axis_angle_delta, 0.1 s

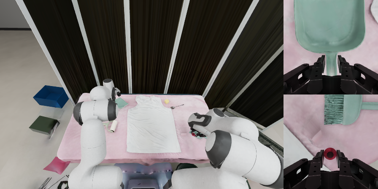R 362 -389 126, 7 13 -99, -64 -76 -14, 26. L 663 324 66, -1 -1 -100, -71 -70 1, 27. Camera -129 33 1085, 69 1 -73, 3 -100 1

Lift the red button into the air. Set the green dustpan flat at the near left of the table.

right position: 0.6 1.8 0.7; rotation: 0.87 -0.32 0.38 4.0; gripper: 0.0
left position: -0.1 0.1 2.2; rotation: 0.41 -0.79 -0.46 0.5; gripper: 0.0
